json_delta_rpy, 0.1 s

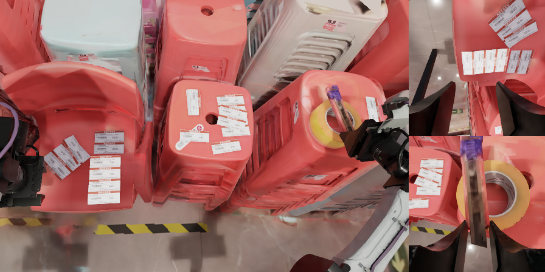R 387 -518 339, 85 9 -52, 9 -100 -2, 29. L 312 228 211, 11 17 -98, 99 1 11, 54. Camera 141 -26 975, 35 -18 -92, -7 -98 17

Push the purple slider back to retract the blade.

{"right": {"position": {"x": 1.0, "y": -6.0, "z": -6.5}, "rotation": {"roll": 0.0, "pitch": 0.2, "yaw": -0.8}, "grip": 0.00}}
